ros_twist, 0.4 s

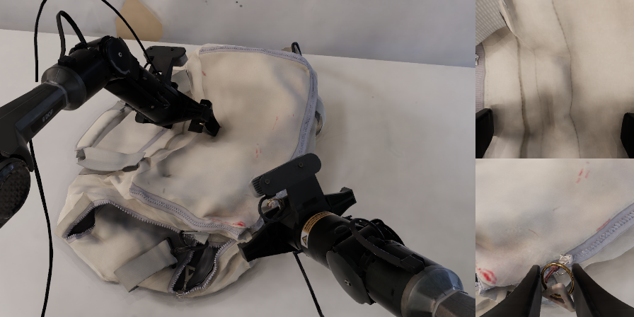R 332 -46 126, 58 41 -71, 61 -80 3, 23. L 508 115 73, 25 -43 -87, -33 -88 35, 94. Camera 0 -37 730, 56 8 -82, 13 -99 0

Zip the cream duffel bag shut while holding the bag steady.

right_twist: {linear: {x: -0.076, y: 0.046, z: 0.017}, angular: {x: 0.00, y: 0.00, z: 0.21}}
right_gripper: {position: 0.000}
left_twist: {linear: {x: 0.000, y: 0.000, z: 0.000}, angular: {x: 0.00, y: 0.00, z: 0.00}}
left_gripper: {position: 0.095}
